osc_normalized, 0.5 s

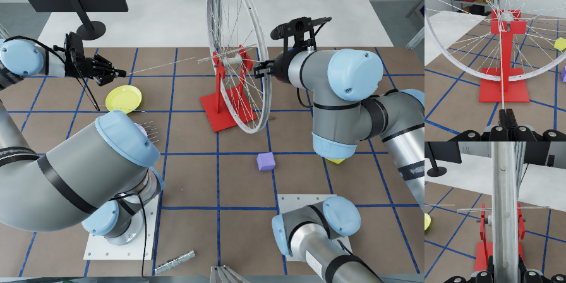R 358 -116 491, 72 26 -64, 35 -94 0, 24. L 447 340 366, 30 -78 -55, -94 -35 0, 4. Camera -114 24 942, 46 0 -89, 0 -100 0

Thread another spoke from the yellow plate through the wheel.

[0.000, 0.000, 0.000, 0.000, 0.000, 0.000, 1.00, 0.036, -0.107, -0.004, 0.000, 0.000, 0.000, 1.00]
